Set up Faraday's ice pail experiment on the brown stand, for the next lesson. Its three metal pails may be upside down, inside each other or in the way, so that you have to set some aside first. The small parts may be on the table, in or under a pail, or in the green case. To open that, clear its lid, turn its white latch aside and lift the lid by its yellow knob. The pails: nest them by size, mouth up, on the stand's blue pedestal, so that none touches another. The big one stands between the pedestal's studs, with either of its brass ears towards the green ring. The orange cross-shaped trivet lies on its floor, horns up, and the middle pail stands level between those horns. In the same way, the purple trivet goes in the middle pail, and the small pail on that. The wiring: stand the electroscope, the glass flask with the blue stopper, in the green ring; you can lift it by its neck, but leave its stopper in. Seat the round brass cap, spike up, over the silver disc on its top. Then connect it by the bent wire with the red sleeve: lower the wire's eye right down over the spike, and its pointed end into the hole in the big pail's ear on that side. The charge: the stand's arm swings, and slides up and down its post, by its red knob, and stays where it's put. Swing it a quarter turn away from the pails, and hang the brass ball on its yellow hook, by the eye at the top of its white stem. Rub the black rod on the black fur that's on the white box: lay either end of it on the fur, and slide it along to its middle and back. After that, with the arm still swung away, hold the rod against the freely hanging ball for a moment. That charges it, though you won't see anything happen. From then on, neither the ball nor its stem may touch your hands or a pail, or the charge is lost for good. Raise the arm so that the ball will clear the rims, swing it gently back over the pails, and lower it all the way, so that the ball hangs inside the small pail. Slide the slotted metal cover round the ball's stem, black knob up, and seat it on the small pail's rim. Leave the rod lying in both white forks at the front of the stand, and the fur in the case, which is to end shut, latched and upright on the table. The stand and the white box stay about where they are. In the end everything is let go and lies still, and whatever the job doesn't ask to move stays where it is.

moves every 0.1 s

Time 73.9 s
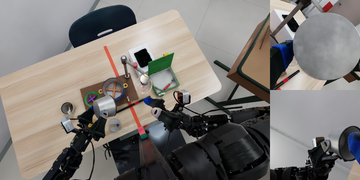C578 R511612260413466537483589543092e599599247 L472626261549497587557426465074e432591180

L532478500505499480490
L531479500505498480490
L531478500505498480490
L530479500504499481490
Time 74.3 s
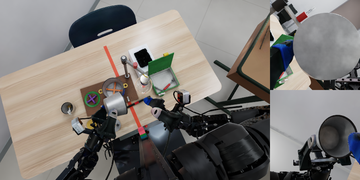C578 R511612260413466537483589543092e599599248 L482618262542479588538416462074e435598180

L526481500504500483490
L521484500504500486490e508519505
L513491499503500492490e504511505
L512491500503501494490
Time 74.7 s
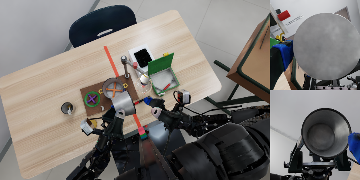C578 R511612260413466537483589543092e599598248 L489614262537471588525412460074e437605181

L511490500503500494490
L512490500503500494490
L511492499502501495490
Re498499506 L510493499502501495490
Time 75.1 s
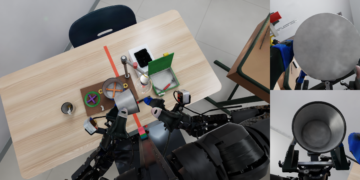C578 R511612260414466537484589543092e599598248 L492611262534466588520412458074e439608181

Re498499506 L510493499502501495490
L509493499502500495490
L509493498502500495490
L507495498501501497490
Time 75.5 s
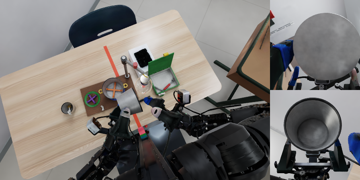C578 R511612260414466537483589543092e599598249 L494609263532463587516411457074e441611182

L505497498
L504499499
L503499499
L503499499
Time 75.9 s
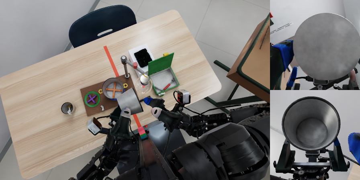C578 R511612260414466537483589543092e599598249 L494608262531463587516411457073e441611182

L503499499
L502499499
L502499499
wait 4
R492497503
